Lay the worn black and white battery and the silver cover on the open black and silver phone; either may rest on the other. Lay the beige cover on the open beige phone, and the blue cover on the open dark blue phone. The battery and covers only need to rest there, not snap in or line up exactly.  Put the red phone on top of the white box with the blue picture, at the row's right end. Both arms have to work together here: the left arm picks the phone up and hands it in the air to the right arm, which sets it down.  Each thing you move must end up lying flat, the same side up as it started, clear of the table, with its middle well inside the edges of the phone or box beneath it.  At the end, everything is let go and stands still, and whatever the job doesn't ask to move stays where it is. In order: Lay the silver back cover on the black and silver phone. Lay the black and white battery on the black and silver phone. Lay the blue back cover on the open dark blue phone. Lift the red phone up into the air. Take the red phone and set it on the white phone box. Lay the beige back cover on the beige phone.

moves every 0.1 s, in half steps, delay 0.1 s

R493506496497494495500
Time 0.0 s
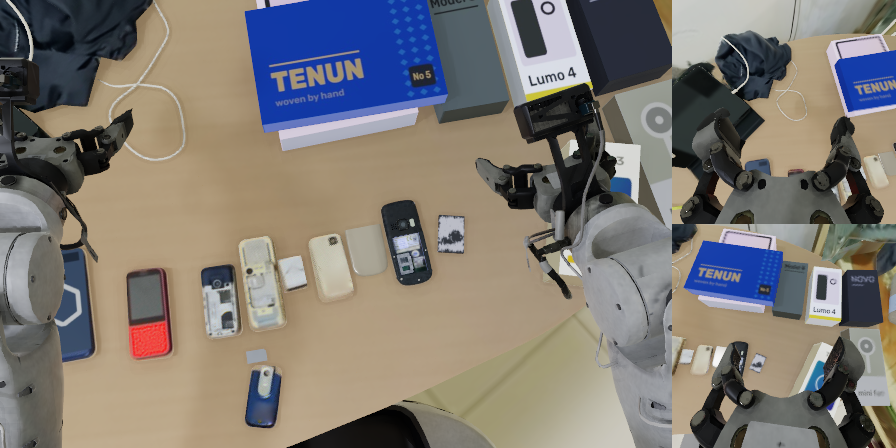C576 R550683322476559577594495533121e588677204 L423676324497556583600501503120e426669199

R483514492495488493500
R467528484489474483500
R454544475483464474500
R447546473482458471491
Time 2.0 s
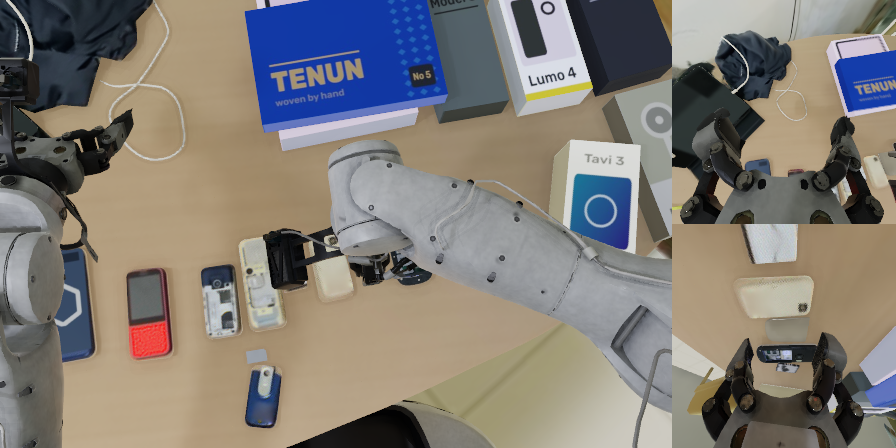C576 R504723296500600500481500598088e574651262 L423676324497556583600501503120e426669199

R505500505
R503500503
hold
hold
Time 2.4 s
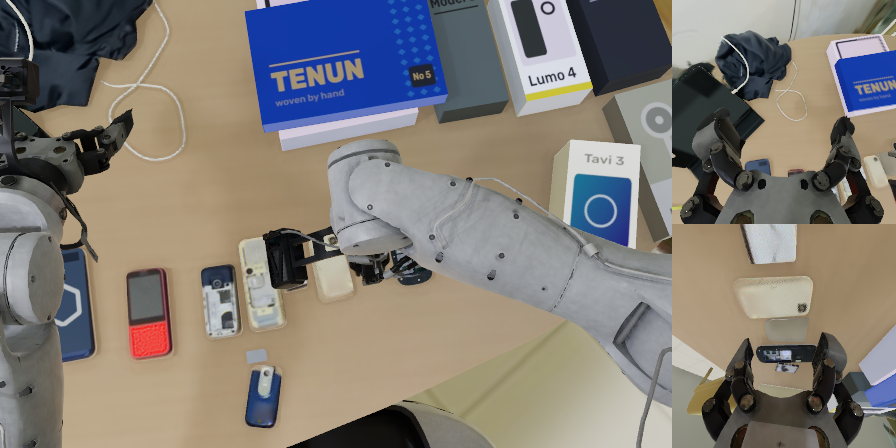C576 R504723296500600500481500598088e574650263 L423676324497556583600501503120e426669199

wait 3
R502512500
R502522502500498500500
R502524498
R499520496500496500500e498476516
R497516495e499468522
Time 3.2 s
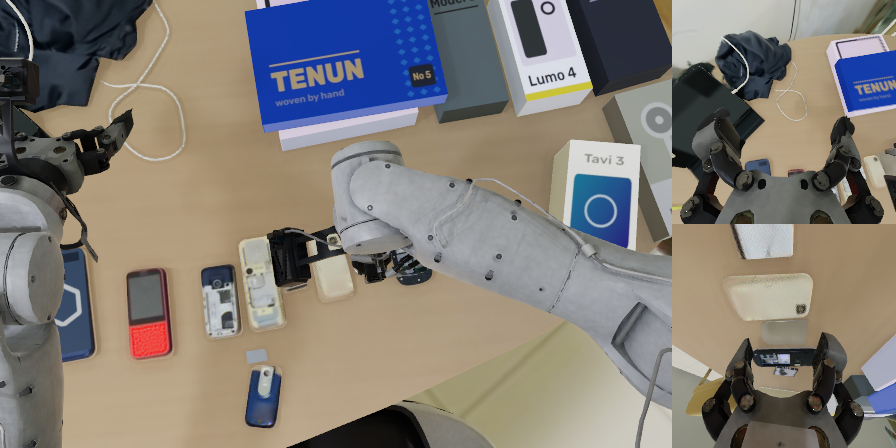C576 R505726296499600500480500598088e574650263 L423676324497556583600501503120e426669199

R506506508
R503508505
R500512500
R498514498e493482513
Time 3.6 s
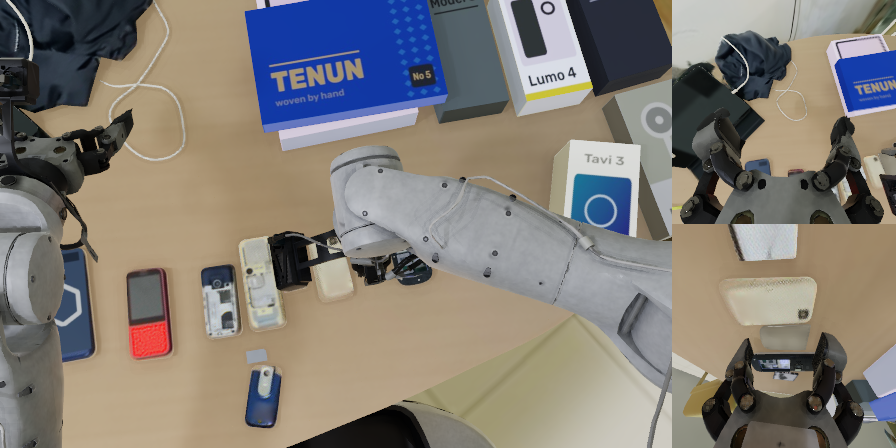C576 R505728297500600501479499598088e574646265 L423676324497556583600501503120e426669199

R497512495498498500463e493482513
R501502504500498498463
R504504501500498498474
R506508499500500498487
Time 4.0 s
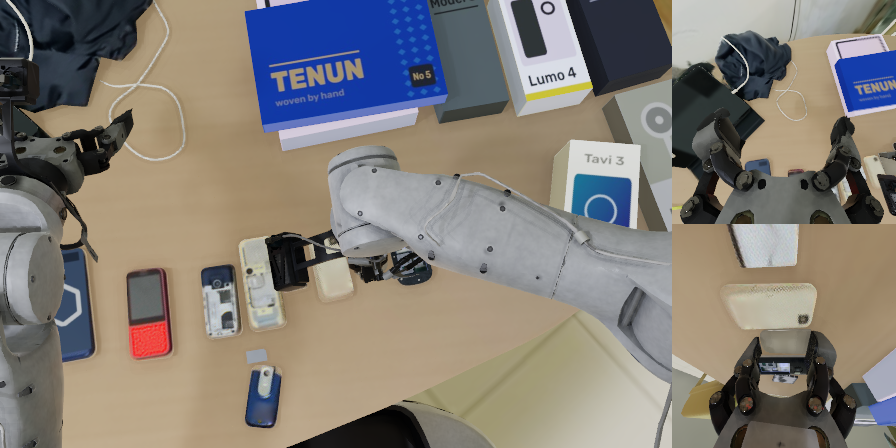C576 R504729297499600500478500598064e574644267 L423676324497556583600501503120e426669199

R506508499500500498487
R506508499500500498487
R506508499
R506508499
R506508499
R506508499
R506508499
R506508499
R506508499
R506508499
R506508499
R506508499
R506508499
R506508499
R506508499
R504502501
R500496500
R500474500
R496452499e508462520
R504450501e519454523
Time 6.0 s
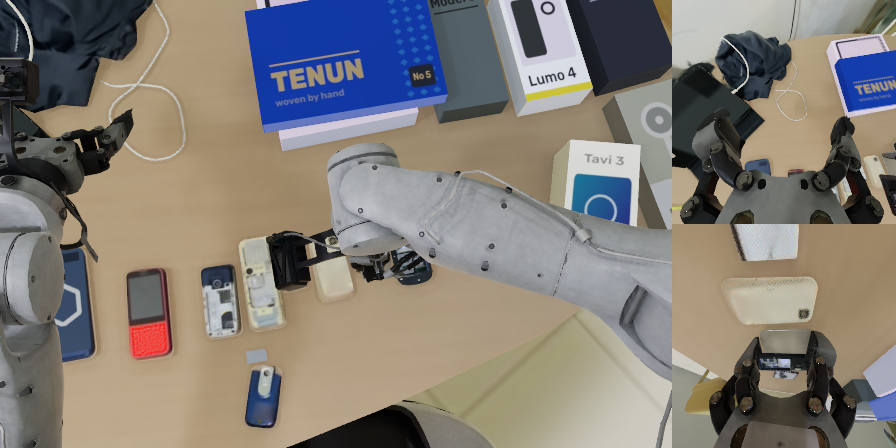C576 R505726297501600499479501598064e574643268 L423676324497556583600501503120e426669199

R519462504
R547484503
R566498499
R558504499e549472501
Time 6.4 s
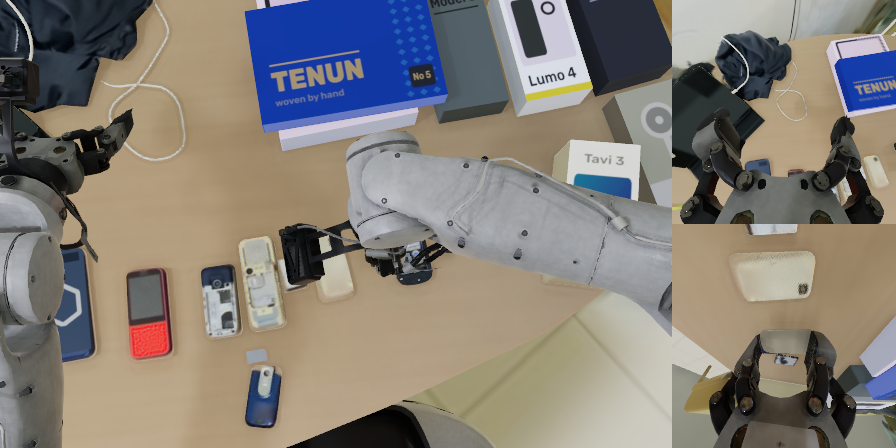C576 R511720298500600500479500598064e581637270 L423676324497556583600501503120e426669199

R536506496e530470505
R515500499
R503500497
R495498495
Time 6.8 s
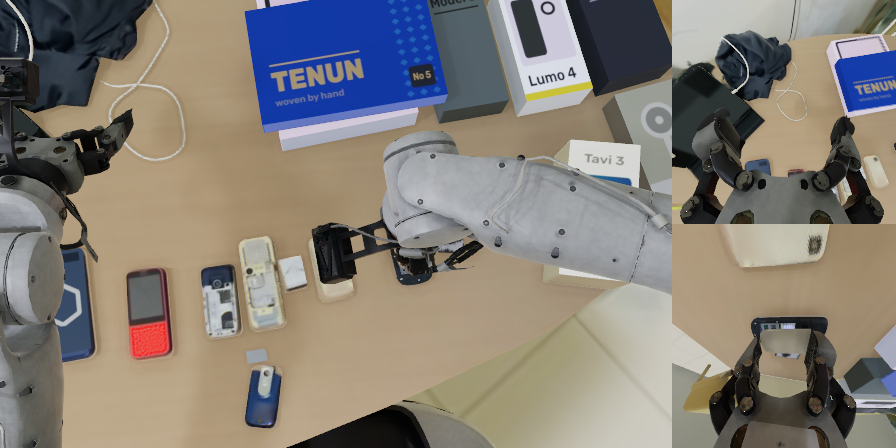C576 R519721298500600500479500598064e587633270 L423676324497556583600501503120e426669199

R495498497
R497498497
hold
hold
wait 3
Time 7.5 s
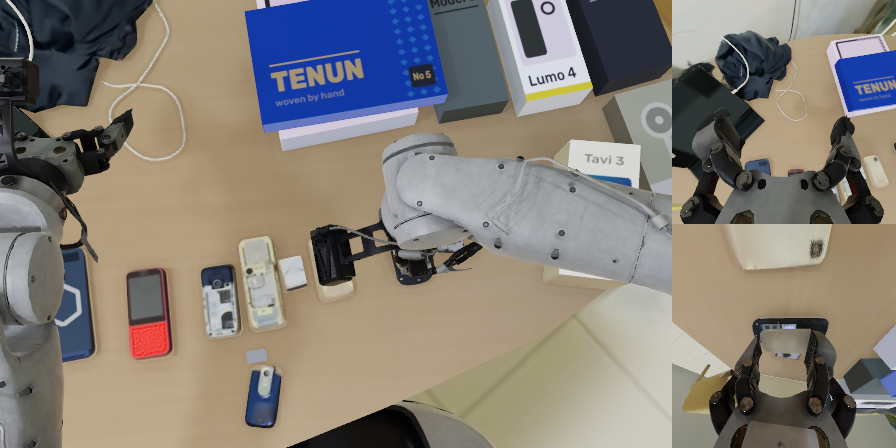C576 R518721297500600500479500598064e587633270 L423676324497556583600501503120e426669199

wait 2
R500506500
R502512502
R504518501
R506516501
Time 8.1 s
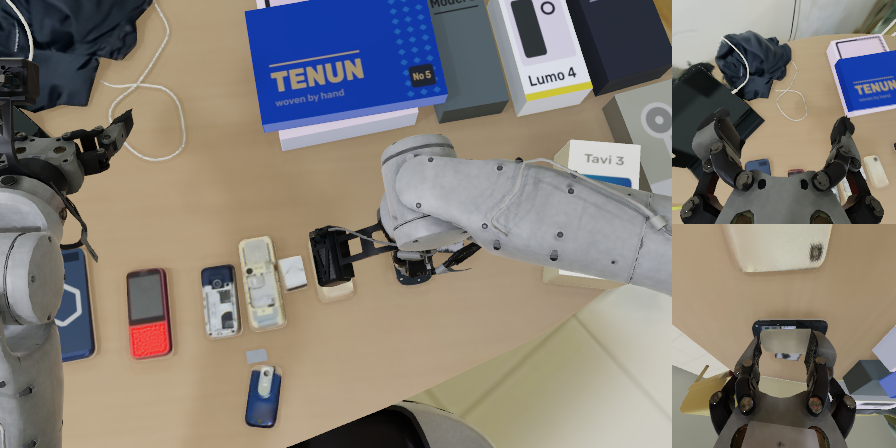C576 R518722298500600500478499598064e587633270 L423676324497556583600501503120e426669199

R504514499e495490505
R502514500e492488506
R505508505502500498514
R503506505502500498513
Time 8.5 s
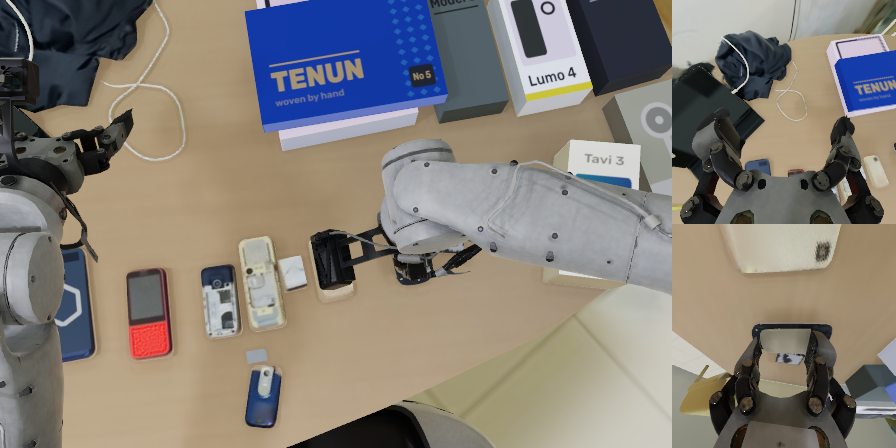C576 R518725297500600500478500598065e586632271 L423676324497556583600501503120e426669199

R502504502500500500510
hold
hold
R503502503
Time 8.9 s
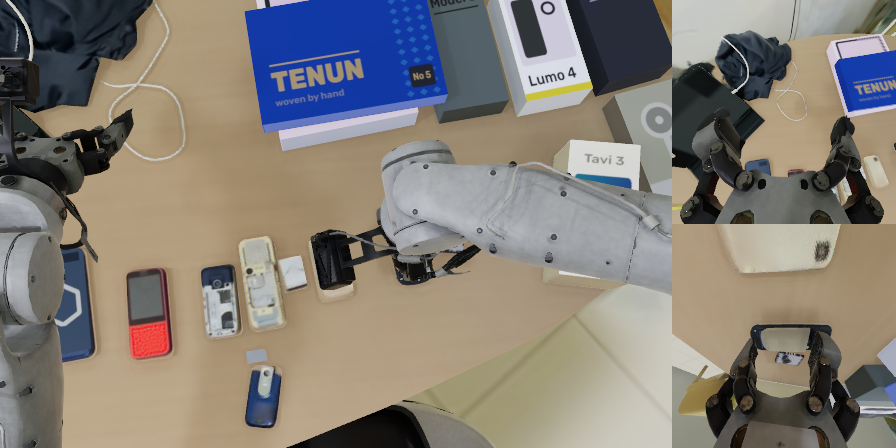C576 R518725297500600501478499597076e586632271 L423676324497556583600501503120e426669199

R503502503
hold
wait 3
R500472500
R500442500
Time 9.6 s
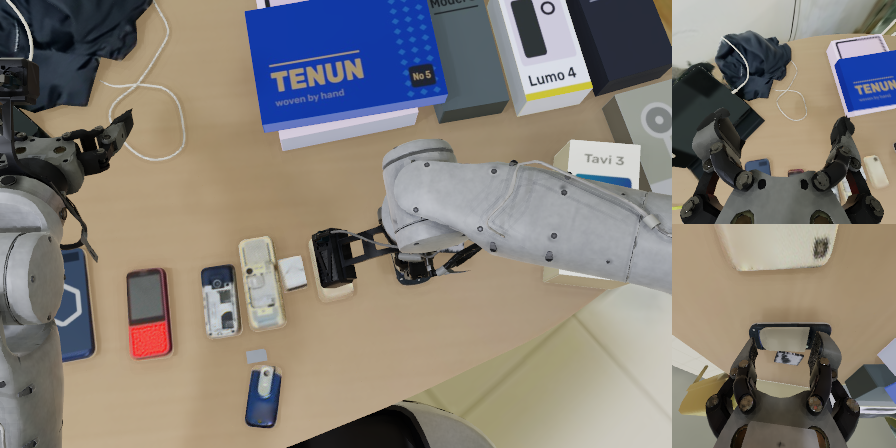C576 R519724297500600500478500598076e586632271 L423676324497556583600501503120e426669199

R508442508502504500500
R522460511502508500500
R558494517502524500496
R580518527502538500500e553488483
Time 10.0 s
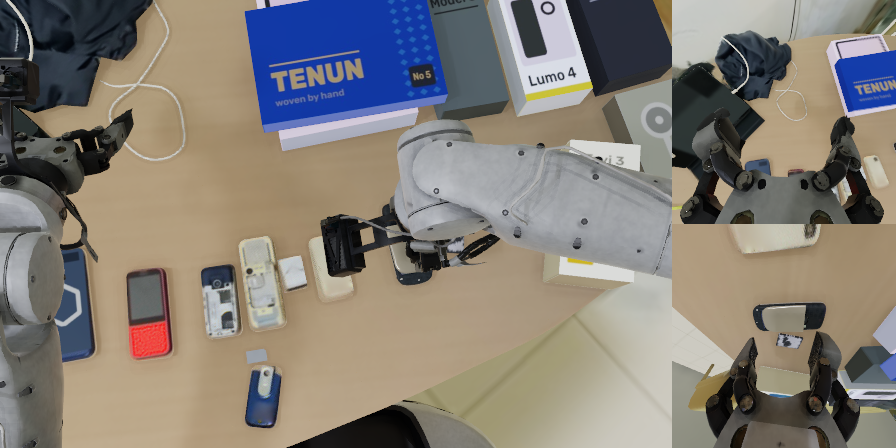C576 R523716299500600500485500599076e591628270 L423676324497556583600501503120e426669199

R571534520500530498500e538494486
R550534516500520498500
R523520507500510500500
R512510501
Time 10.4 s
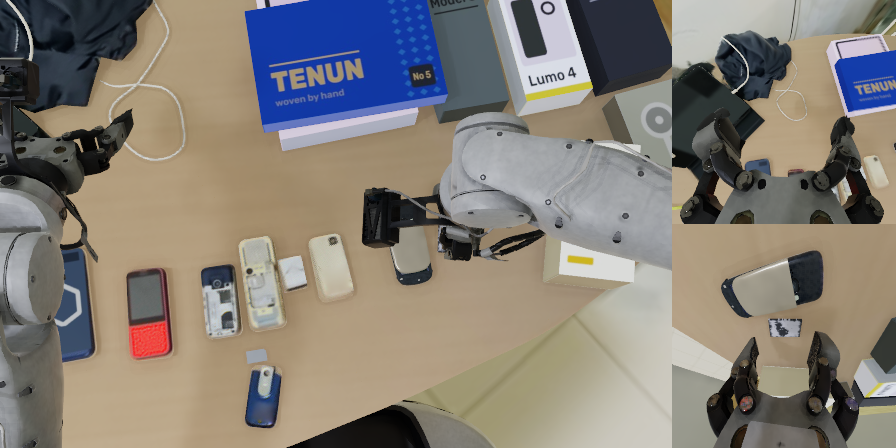C576 R534721303500600501504499600073e598627268 L423676324497556583600501503120e426669199

hold
hold
R500512498
R500520498
R500522498
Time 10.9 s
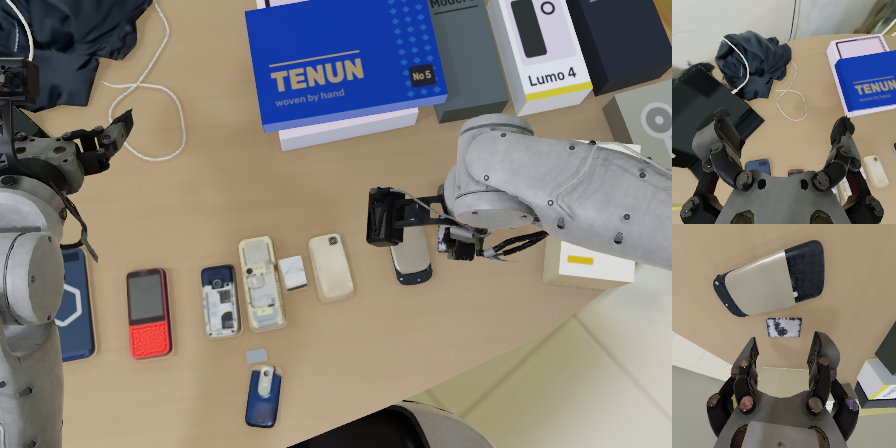C576 R535723303500600501504499600073e598628268 L423676324497556583600501503120e426669199

R500518500
R500516498
R498516498
R498516498
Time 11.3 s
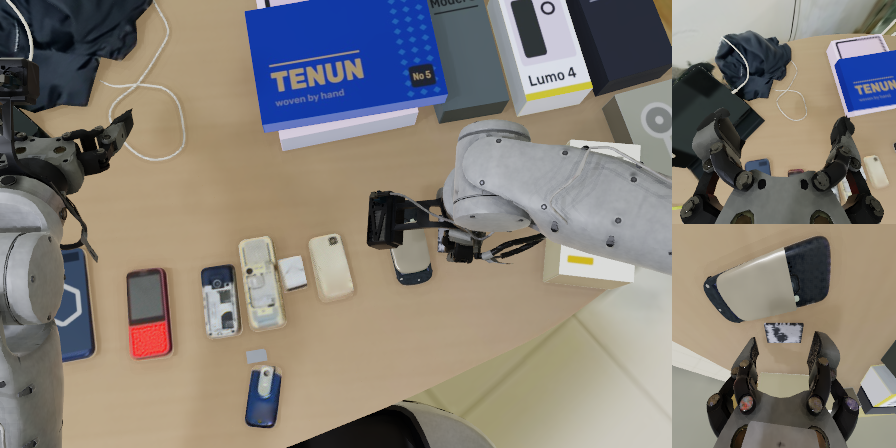C576 R536727303500600501504499600073e597630267 L423676324497556583600501503120e426669199

R498514498
R498508498500500500462
R498502498500500500462
R498500500500500500475
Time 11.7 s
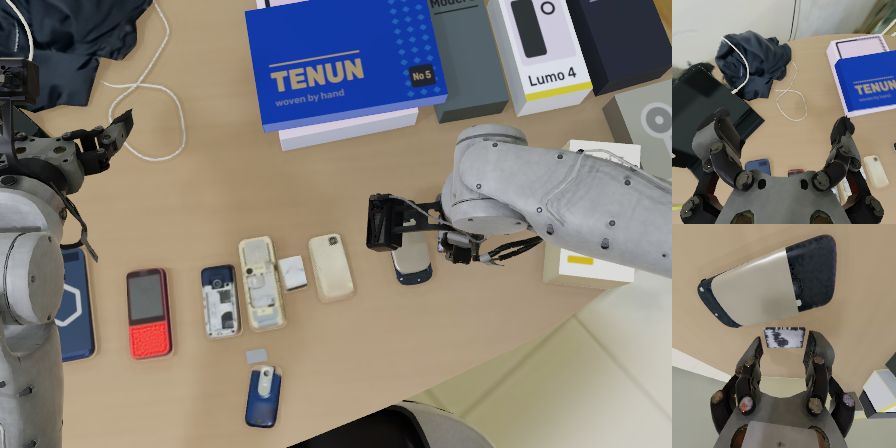C576 R535729303500600500504500600055e596631267 L423676324497556583600501503120e426669199

R500502500500500498486
R500502500500500498486
R500502500500500500486
hold
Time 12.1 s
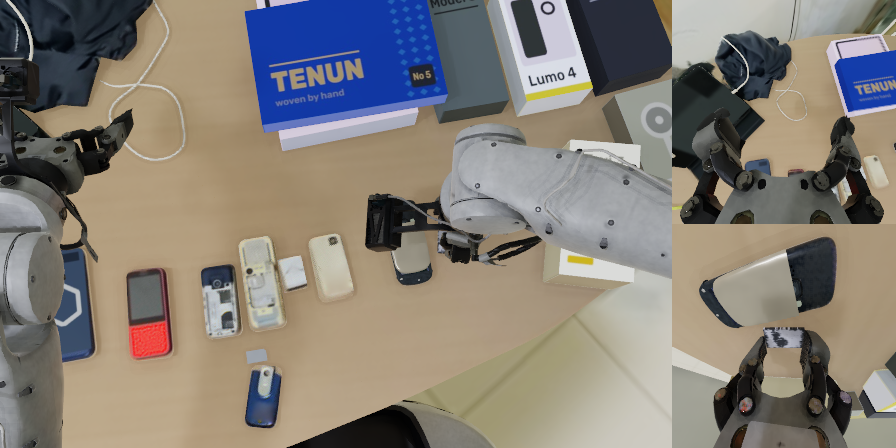C576 R535729303500600500504500600049e596630268 L423676324497556583600501503120e426669199

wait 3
R500472500
R500444500
R484442500502496500490
R468458495502490500490
R439482480502474500490
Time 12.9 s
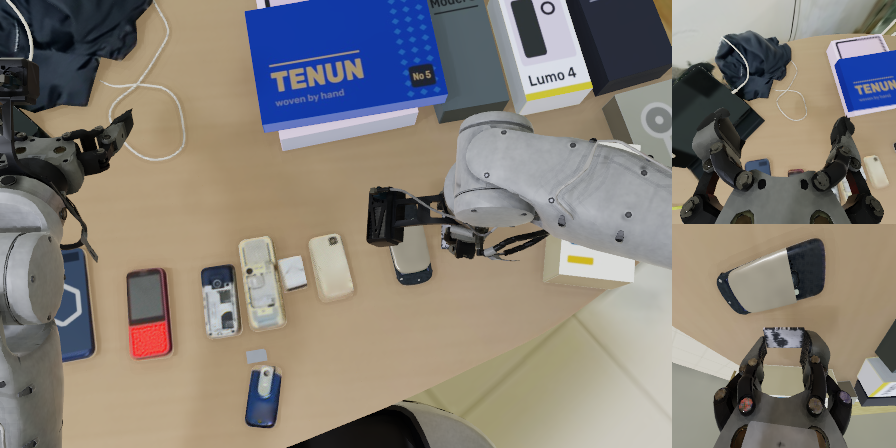C576 R535721303501600500504500600049e597628268 L423676324497556583600501503120e426669199

R416496474502458502490
R428504473500464502490
R454506485500478500490
R481504496500490498490
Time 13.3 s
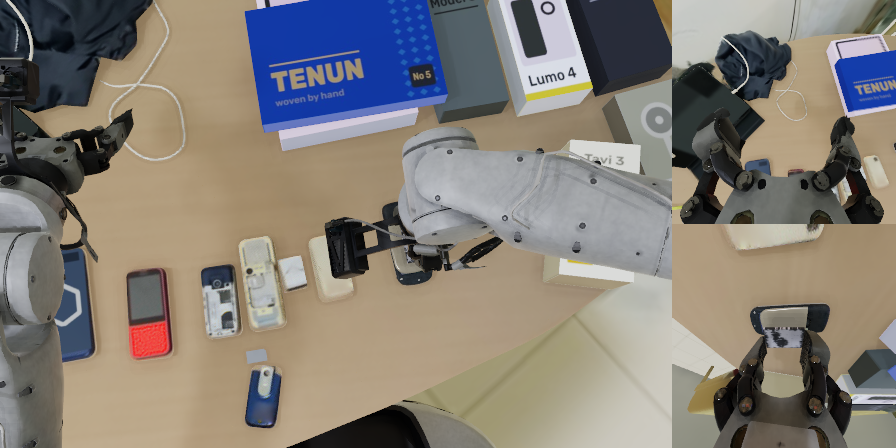C576 R522720298500600500481500598049e590628271 L423676324497556583600501503120e426669199

R493502496
hold
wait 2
R500506500
R500512500
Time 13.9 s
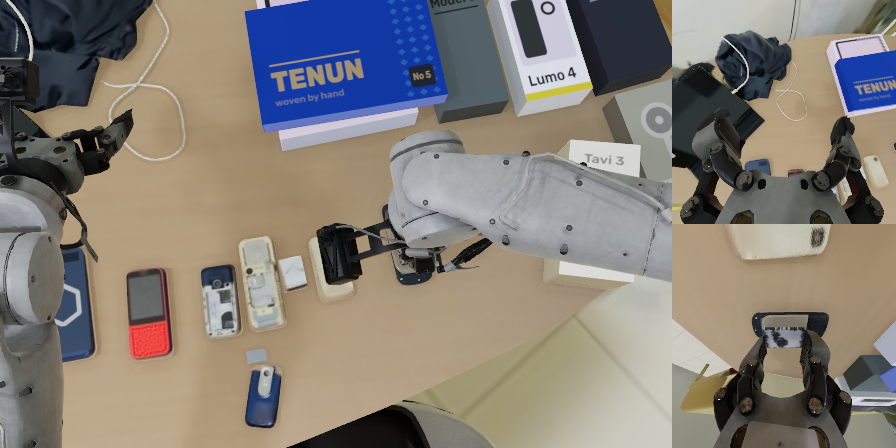C576 R520720298500600500478500598049e588628271 L423676324497556583600501503120e426669199

R500516500
R498512500
R498510498
R498510500
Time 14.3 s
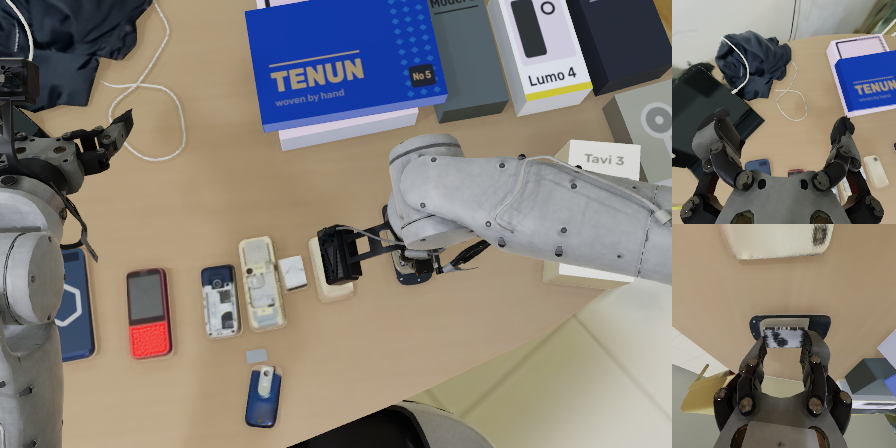C576 R520723298500600501478500598049e587629271 L423676324497556583600501503120e426669199

R500508500500500500514
R498504500500500500513
R498502500500500500510
hold
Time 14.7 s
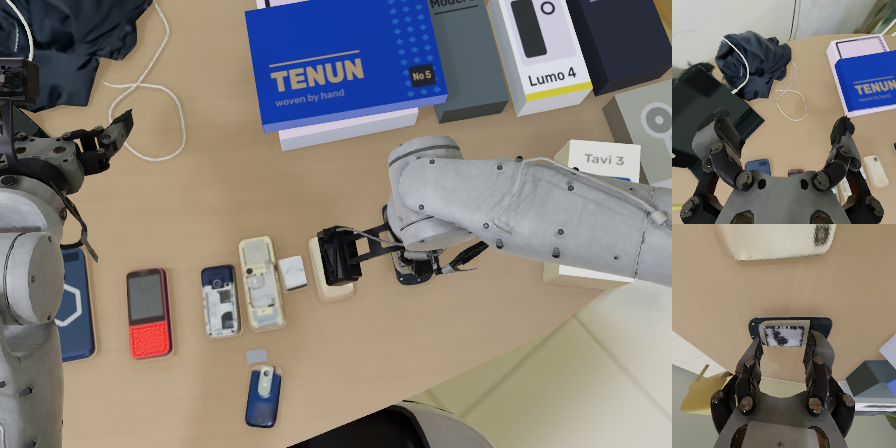C576 R520724298501600500478500598060e587630271 L423676324497556583600501503120e426669199

hold
hold
R500472500 L509508488498500500500
R500442500 L516516475494502501500
R492428500 L537536445487504501495
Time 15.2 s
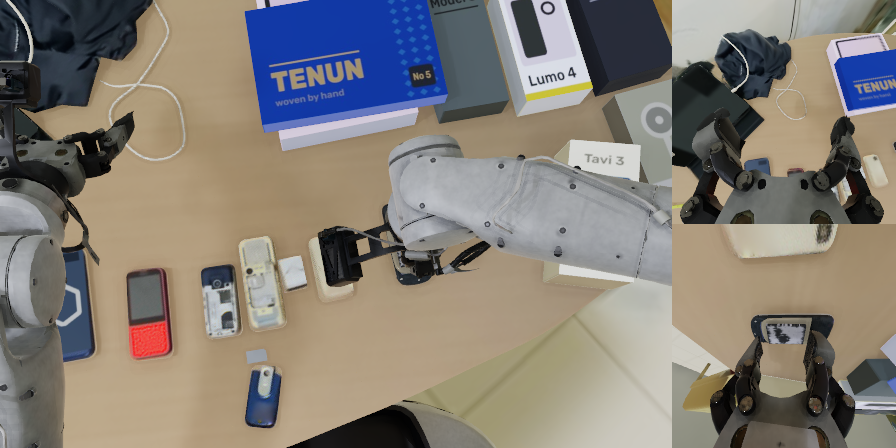C576 R521721298501600500479501598061e588629271 L423676323497557582600501503120e426670197

R487434495501500504500 L552546424484504500495
R475434486496500528508 L565558406480504499486
R466428480493500550508e578478475 L568560401480504499489
R468432476490502559511e591490461 L570564399478506499483
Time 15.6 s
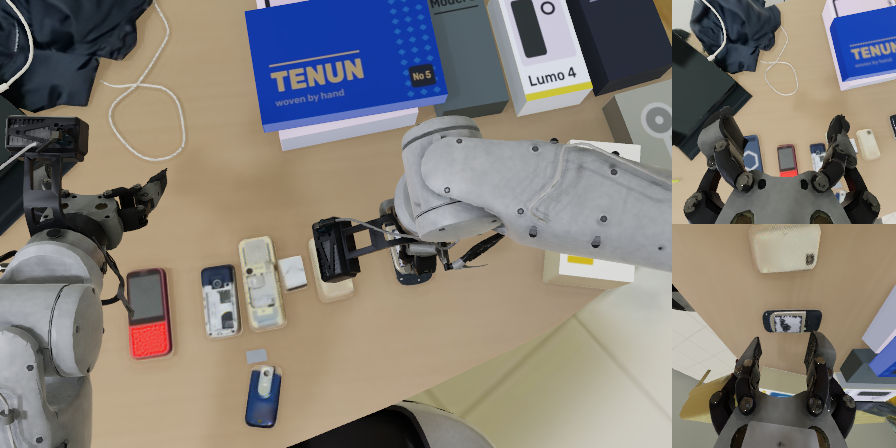C576 R516708295487599498479500598066e594624270 L433686307499567575600502500109e429671187

R465440472488502561507 L571564397478506499488
R469460472489502559509 L571562397479506501483
R472474471489502555506 L573564398477506501488
R483488476491502539506 L573564398478506499483
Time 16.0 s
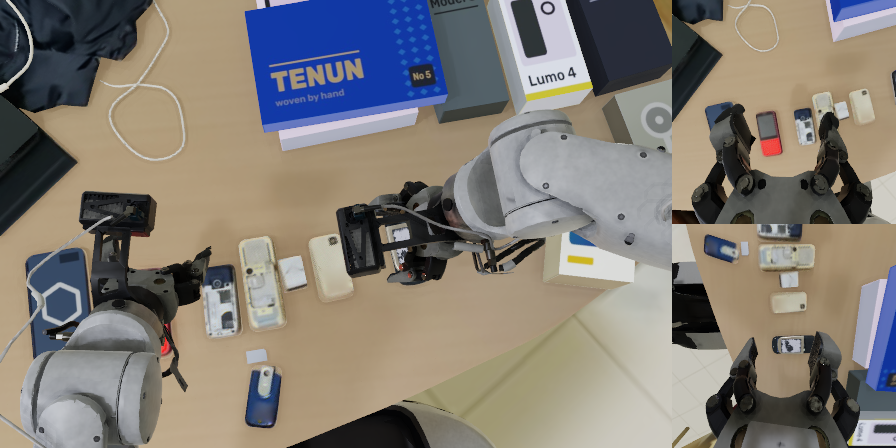C576 R508697291446584491481498598077e609625262 L447699287500577563600502497089e432672173

R488496481492500525500 L573562398478506499488
R492498488497500514500 L571562395478506499483e507486442
L573560396478506497488e506484446
L566558400478506499489
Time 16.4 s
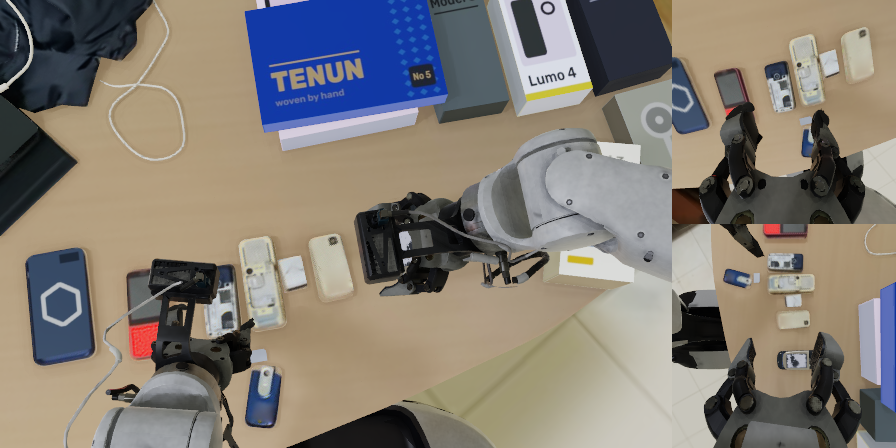C576 R506697288433573488482499598081e614627257 L461711266502586551600501493068e435670161

R498496498 L563556406480506499494
R498496498 L549542431486504499500
L534530452490502500500
L515514479
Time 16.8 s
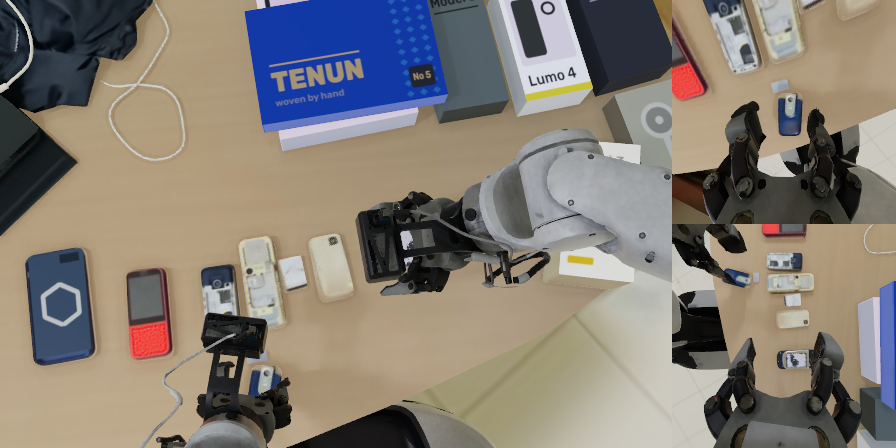C576 R506696288433573489482499598081e614628257 L471720250504591540600500490060e437667154

L506506491
hold
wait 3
L502510498
L502520498
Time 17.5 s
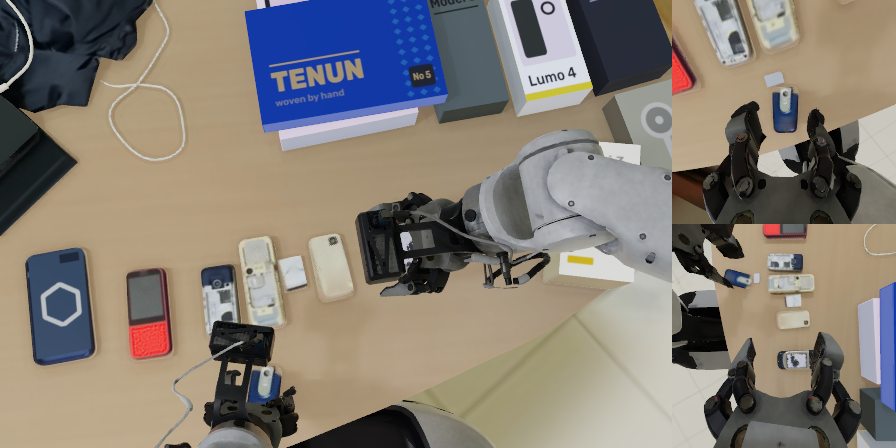C576 R506696288433573489482499598081e614627257 L472722248504592539599500490060e438667153

L501522496
L501518496
L500516498
L500516498
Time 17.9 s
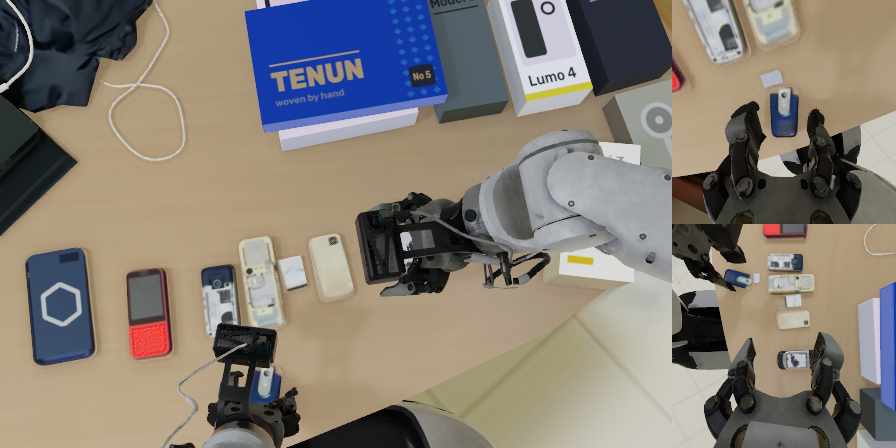C576 R506696288433573489482499598081e614627257 L473726248504592539599501490060e438666152

L500514498
L500514500
L500508500498500500463
L498502500498500500463
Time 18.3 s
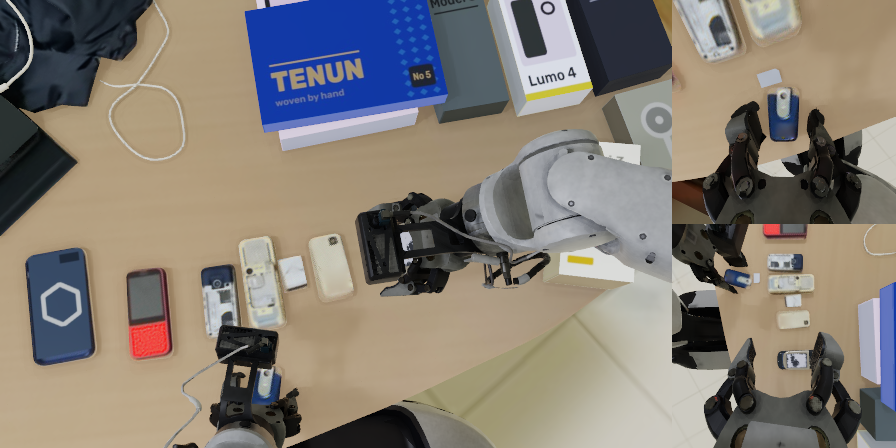C576 R506696288433573489482499598081e614627257 L473728248504592539599501490054e438666152

L500502498498500500476
L500502498498500500484
L500502498498500500484
L500502498500500500484
hold
L500502498
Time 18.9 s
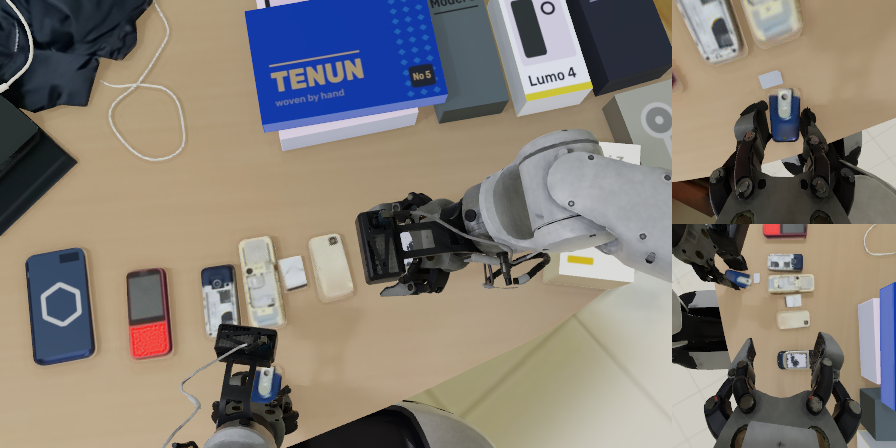C576 R506696288433573489482499598081e614627257 L473728248503592539600501490040e438667152

L501502496
L501502496
L500502498
L500502498
L500502498
L500502498
L501502496
L500502498
L500502498
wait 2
L500474498
L500444500
L492440525
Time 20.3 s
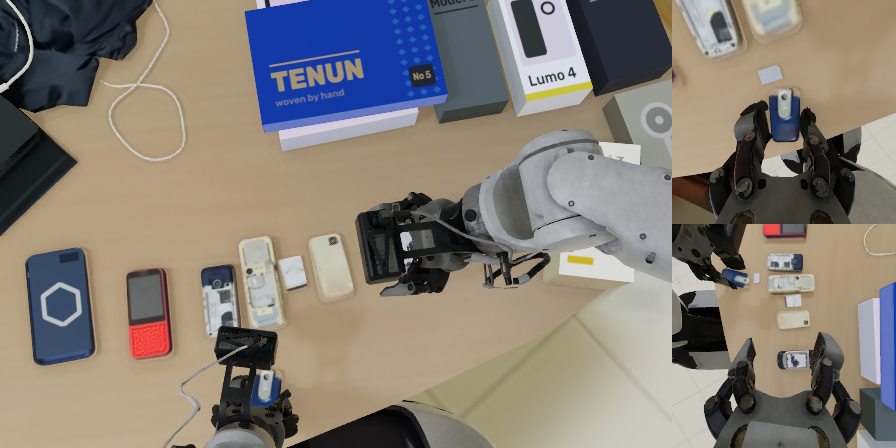C576 R506696288433573489482499598081e614627257 L473726247503593537599500490040e438667153

L484456542504496499490
L462476577502484498490
L449488607504476499490
L439500621504472501490
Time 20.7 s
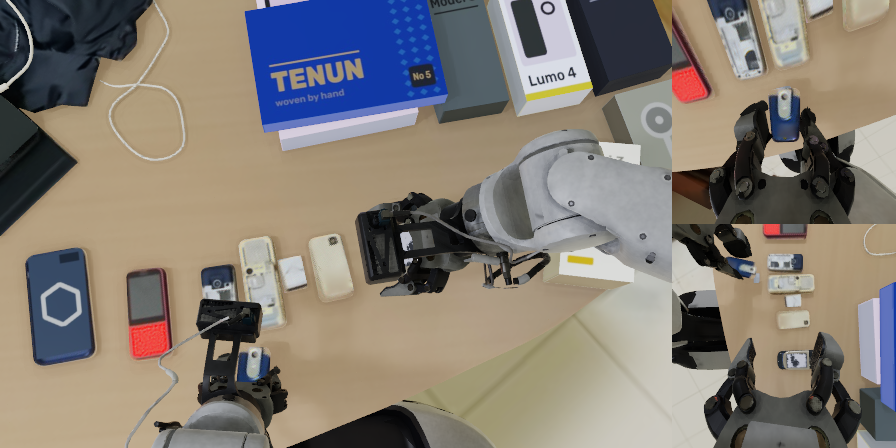C576 R506696288433573489482499598081e614627257 L468720257502593537600499496040e440670160

L440506618502470500490
L452504592504478501490
L469502563504486501490
L485500531502492500490
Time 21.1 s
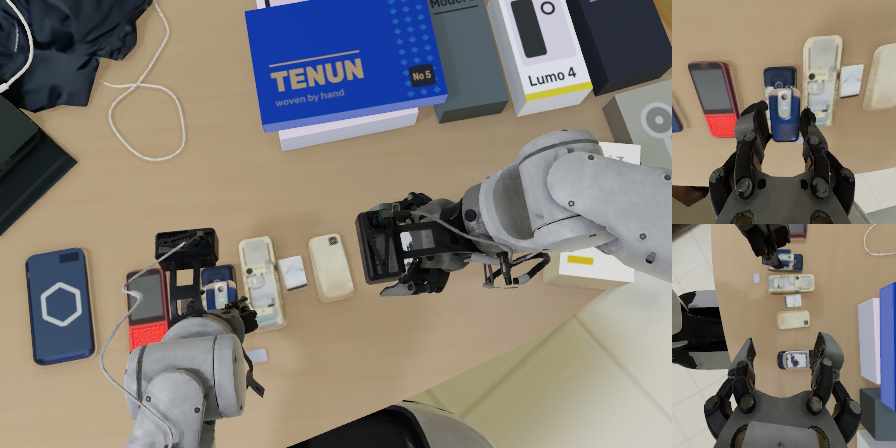C576 R506696288433573489482499598081e614627257 L458722276495592538599500513040e443674176

L493496515
L497494505
L497494503
L497494503
L497494505
L497494505
L499494504
L499496504
L497496503
L497494503
L497494503
L497494503
L497502503
L497508503
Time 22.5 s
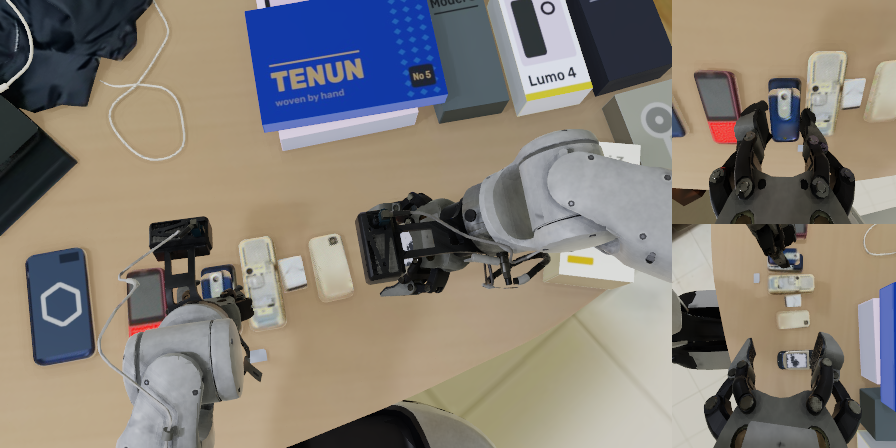C576 R506696288433573489482499598081e614627257 L457722279494592538599500515040e444674179

L500512502
L500510502
L500508502
L500508502
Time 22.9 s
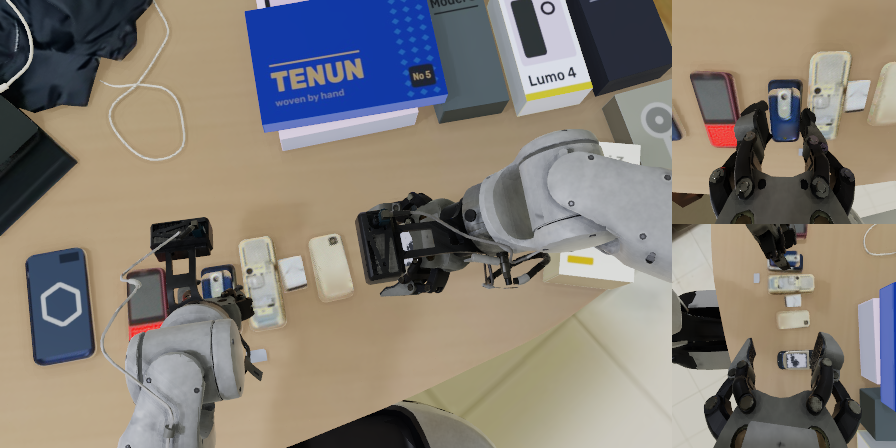C576 R506696288433573489482499598081e614627257 L457724279494592538599500515040e444674179

L500506502500502500514
L500504502500502500513
L497500503502500500510
L497498503
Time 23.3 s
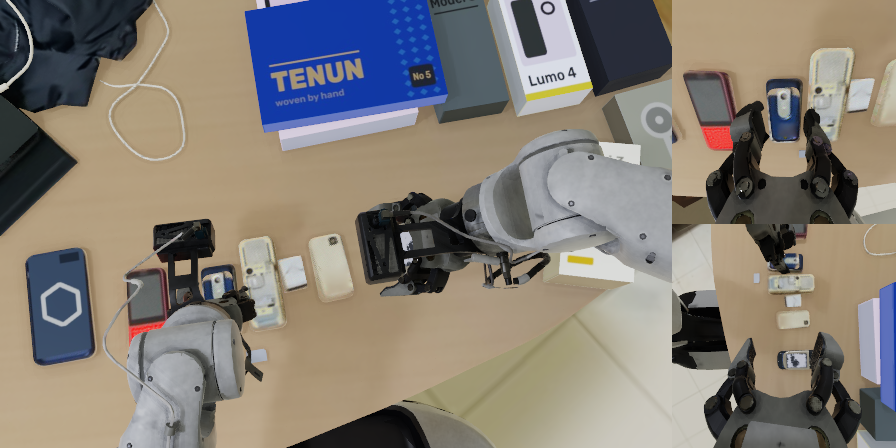C576 R506696288433573489482499598081e614627257 L457725279495592538599500514051e444674179

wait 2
L497498503
L497496503
L500498502
hold
L500468502
L500440502
L487442501
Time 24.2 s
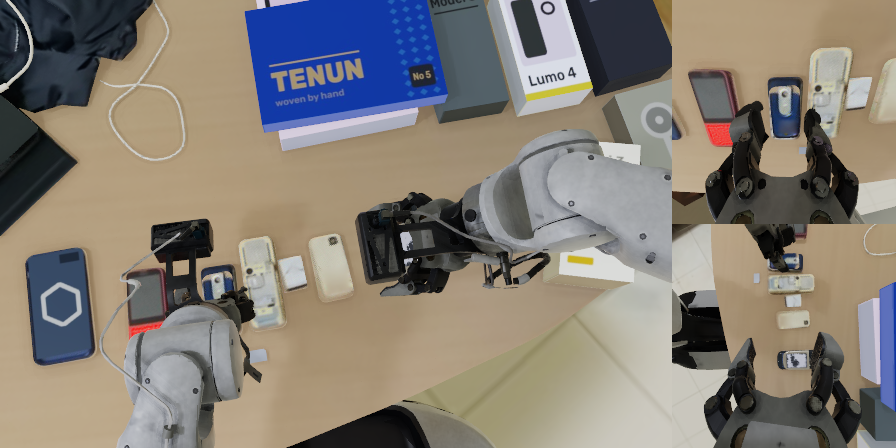C576 R506696288433573489482499598081e614627257 L457722278494593537599500515052e443674178

L477460493506500501500
L449482472518500504511
L428498457528502504511
L416518444528500504515
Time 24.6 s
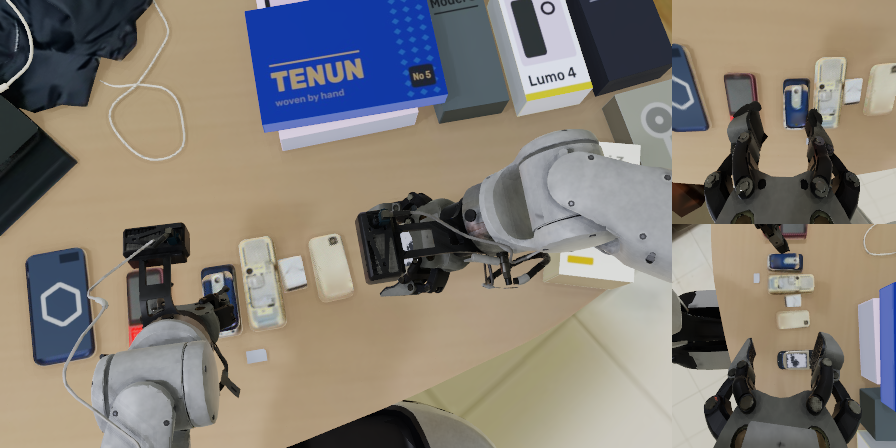C576 R506696288433573489482499598081e614627257 L450715276494588547599500514058e440672171

L415526443530500505510
L435528452521500505508
L454528461511498505500
L479516483
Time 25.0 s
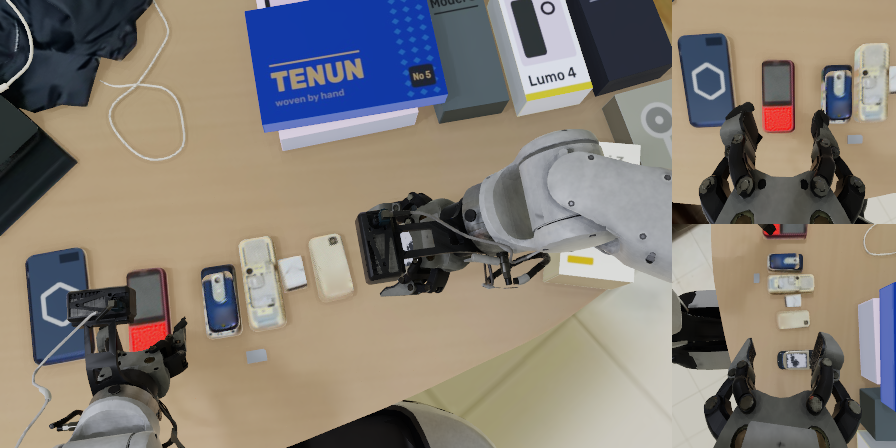C576 R506696288433573489482499598081e614627257 L436719268492577563599500513072e434665150

L492508490
hold
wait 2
L500496502
hold
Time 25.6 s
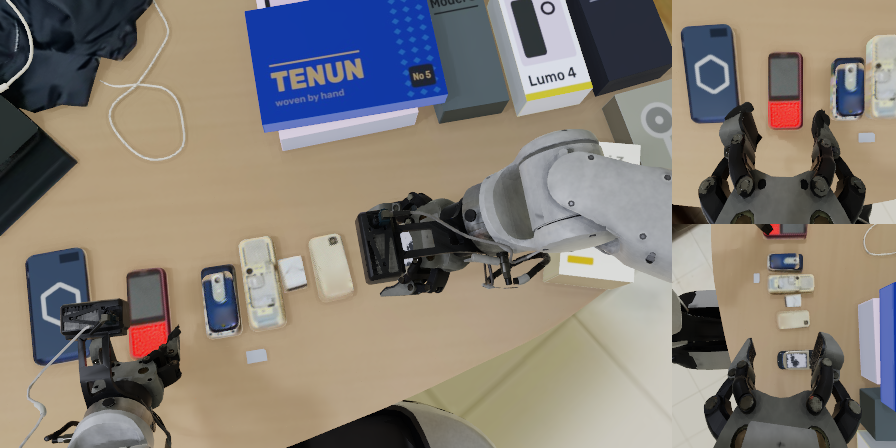C576 R506696288433573489482499598081e614627257 L434721266491577564599500514073e434663147

hold
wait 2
L502510502
L502520502
L504524501
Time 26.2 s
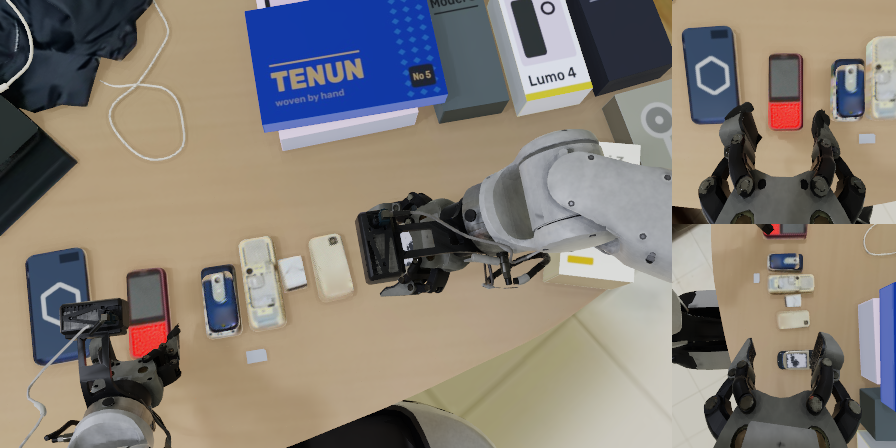C576 R506696288433573489482499598081e614627257 L434721266491576564599500514073e434663148

L504518501
L504516501
L504516501
L502516500
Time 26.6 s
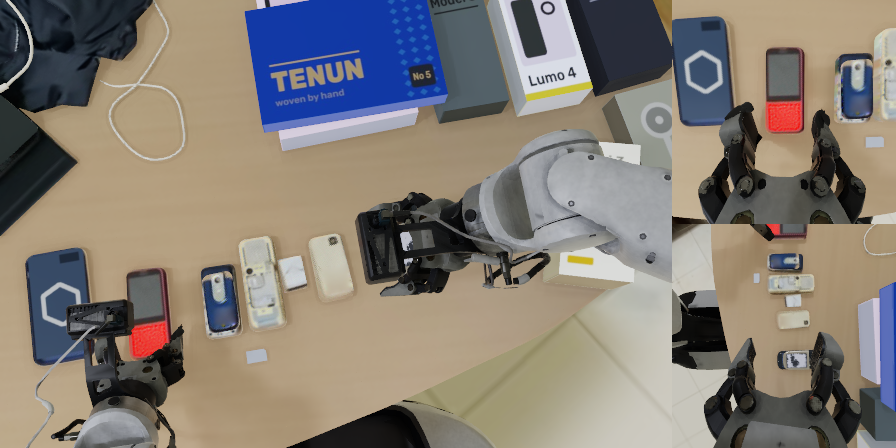C576 R506696288433573489482499598081e614627257 L434725266491576564599500514073e435664148

L502514500
L502508500498500500469
L504504501498500500469
L504502501500500500480
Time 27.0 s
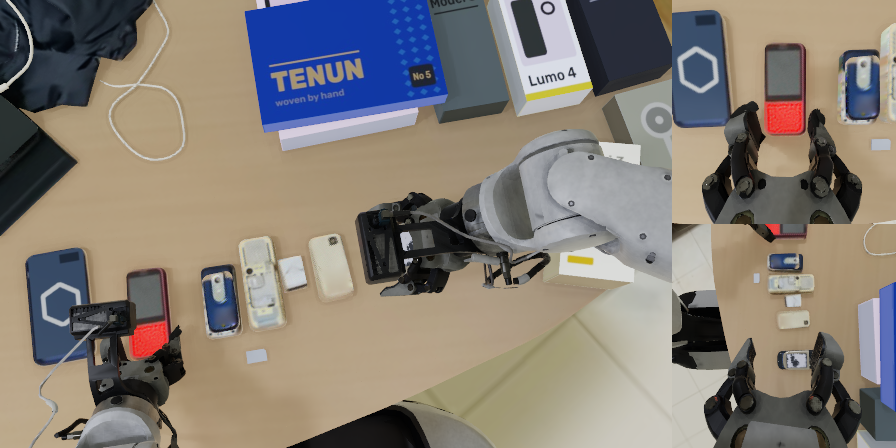C576 R506696288433573489482499598081e614627257 L434727266491576564599501514060e435664149

L502504498500500500485
L502504498500500500485
L502504498498500500485
hold
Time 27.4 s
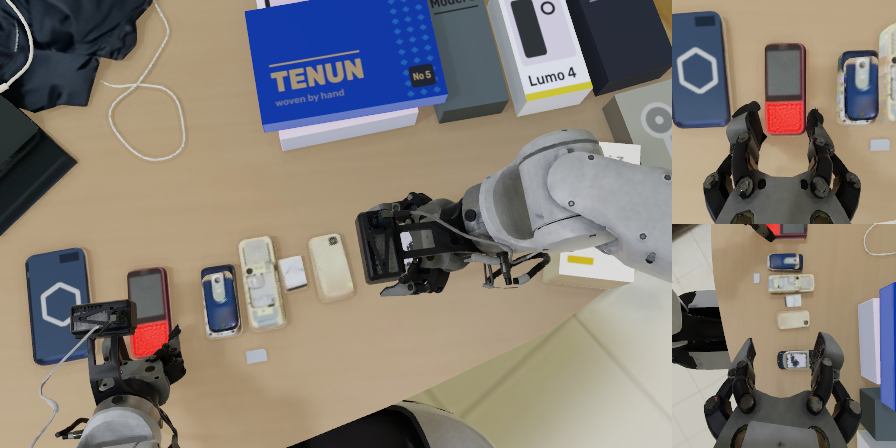C576 R506696288433573489482499598081e614627257 L435727266491576564599500514058e435664149

hold
hold
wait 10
L500474500
L500444500
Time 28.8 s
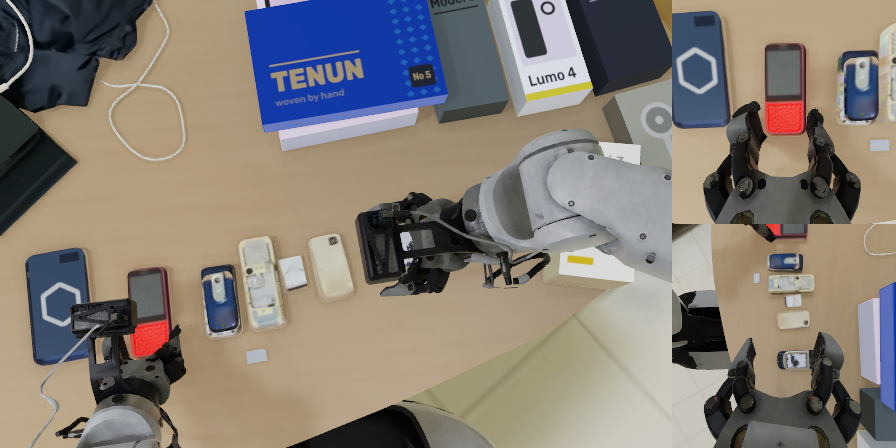C576 R506696288433573489482499598081e614627257 L435726266491577563599500514058e435664149

L506434510504504501490
L515444514506506501490
L539452519504530501490
L559452528504550501490
